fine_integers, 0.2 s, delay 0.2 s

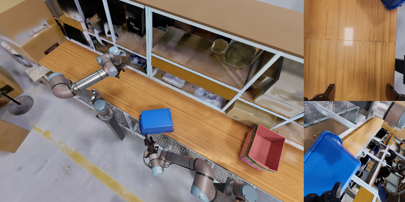R -8 152 170, 70 69 -17, -27 48 83, 68. L 346 680 322, 0 0 -100, -100 -4 0, 88. Camera -303 -58 1479, 41 25 -88, 51 -86 0
-830,15169,16978,2195,19164,12705,6835,34565,67995,32197,22626,-21750,56,8758

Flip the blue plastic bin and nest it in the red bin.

5019,13035,3544,7492,16116,16837,6903,34561,67997,32179,22632,-21747,59,8760
